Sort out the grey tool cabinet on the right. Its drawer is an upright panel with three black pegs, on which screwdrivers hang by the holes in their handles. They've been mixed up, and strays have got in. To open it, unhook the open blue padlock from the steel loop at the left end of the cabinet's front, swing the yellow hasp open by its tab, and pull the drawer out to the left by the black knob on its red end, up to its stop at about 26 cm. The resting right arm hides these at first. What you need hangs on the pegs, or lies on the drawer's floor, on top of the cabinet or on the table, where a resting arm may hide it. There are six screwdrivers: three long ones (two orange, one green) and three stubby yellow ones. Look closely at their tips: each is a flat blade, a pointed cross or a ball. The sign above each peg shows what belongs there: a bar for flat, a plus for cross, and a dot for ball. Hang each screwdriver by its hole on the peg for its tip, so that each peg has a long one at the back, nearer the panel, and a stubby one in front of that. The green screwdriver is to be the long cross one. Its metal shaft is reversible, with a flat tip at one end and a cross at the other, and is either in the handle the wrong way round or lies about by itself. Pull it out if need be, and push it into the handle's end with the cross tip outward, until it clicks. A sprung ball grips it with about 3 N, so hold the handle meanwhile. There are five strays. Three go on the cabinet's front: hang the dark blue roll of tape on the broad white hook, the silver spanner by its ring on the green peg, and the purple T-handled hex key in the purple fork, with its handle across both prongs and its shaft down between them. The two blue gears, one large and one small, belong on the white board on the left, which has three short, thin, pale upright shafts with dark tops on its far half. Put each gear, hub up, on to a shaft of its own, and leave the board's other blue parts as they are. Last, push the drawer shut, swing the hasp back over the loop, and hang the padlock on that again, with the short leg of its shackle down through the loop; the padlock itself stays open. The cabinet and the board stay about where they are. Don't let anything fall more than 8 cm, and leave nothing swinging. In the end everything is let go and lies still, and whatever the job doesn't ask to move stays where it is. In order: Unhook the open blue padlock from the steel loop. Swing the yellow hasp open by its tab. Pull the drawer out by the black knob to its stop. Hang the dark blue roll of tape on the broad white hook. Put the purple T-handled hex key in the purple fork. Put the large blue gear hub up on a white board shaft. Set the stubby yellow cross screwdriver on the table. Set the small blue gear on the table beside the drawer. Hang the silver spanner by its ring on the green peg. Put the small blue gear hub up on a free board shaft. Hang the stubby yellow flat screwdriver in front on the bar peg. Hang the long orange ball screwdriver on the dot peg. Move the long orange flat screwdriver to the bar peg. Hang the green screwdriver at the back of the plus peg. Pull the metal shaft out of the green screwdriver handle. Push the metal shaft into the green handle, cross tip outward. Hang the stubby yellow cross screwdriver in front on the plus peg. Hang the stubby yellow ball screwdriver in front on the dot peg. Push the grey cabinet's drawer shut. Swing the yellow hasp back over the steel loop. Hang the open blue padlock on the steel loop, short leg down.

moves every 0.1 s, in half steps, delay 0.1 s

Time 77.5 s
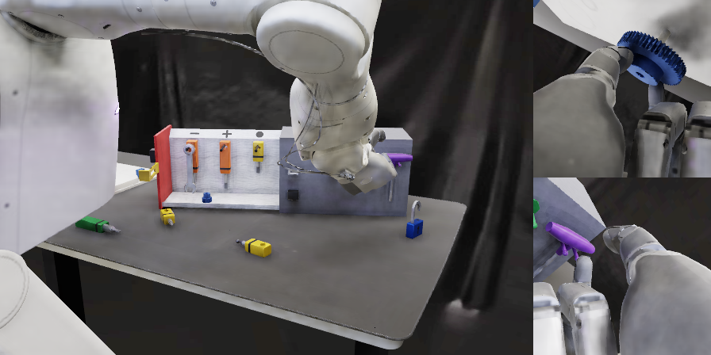C517 R555555484530483594477403490025e513494378 L367586598563578501499500600032e316514506

L500500500
hold
hold
hold
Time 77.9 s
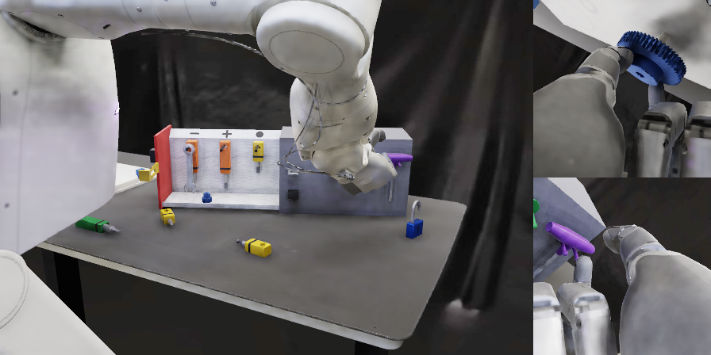C517 R555555484530483594477403490025e513494378 L367586598563578501498500600032e316514506

L500502500
L500504500
hold
L500504500
hold
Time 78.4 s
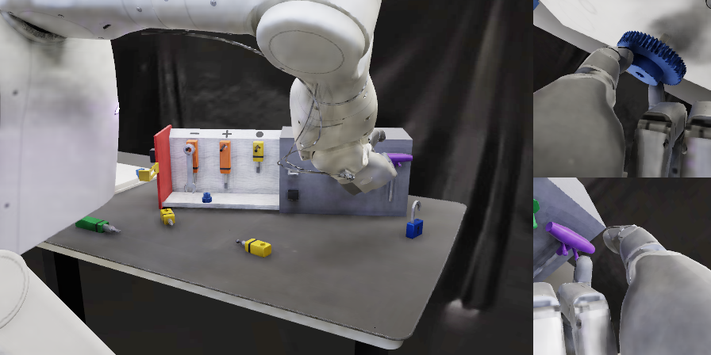C517 R555555484530483594477403490025e513494378 L367587598563578501498500600032e316514506

hold
hold
L500502500
L500502500
L500502498
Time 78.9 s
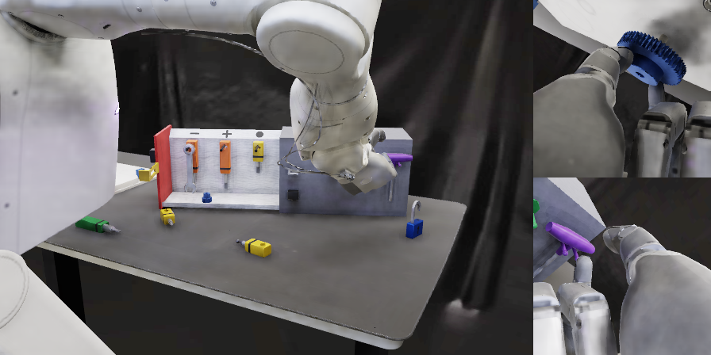C517 R555555484530483594477403490025e513494378 L367587598563578501498500600032e316514506

L500502500
L498502500
L500502500
hold
